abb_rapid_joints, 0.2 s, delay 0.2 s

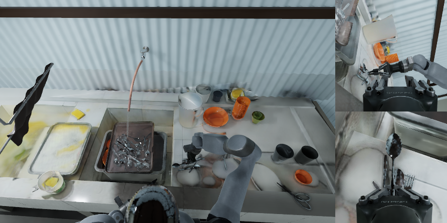R joints -142 -63 65 82 48 -7 -43, 483 -177 50, -6 19 -98, 96 27 -1, 7. L joints 87 -21 20 -125 -109 -26 28, 303 49 207, 71 -70 -1, -18 -19 97, 41. Camera -76 -44 1296, 65 1 -76, -1 -100 -2
T_ROB_R: MoveAbsJ [-142.4,-63.4,64.6,82.1,48.1,-6.7,-42.9], vmax, fine, tool0;
T_ROB_R: g_MoveTo 6.8;
T_ROB_L: MoveAbsJ [87.1,-20.9,20.4,-125.4,-109.2,-26.3,27.7], vmax, fine, tool0;
T_ROB_L: g_MoveTo 41.0;

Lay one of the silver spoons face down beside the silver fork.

T_ROB_R: MoveAbsJ [-132.1,-68.5,61.5,90.9,30.3,2.0,-45.4], vmax, fine, tool0;
T_ROB_R: g_MoveTo 0.0;
T_ROB_L: MoveAbsJ [82.7,-25.3,20.6,-124.3,-107.8,-20.9,23.3], vmax, fine, tool0;
T_ROB_L: g_MoveTo 41.7;
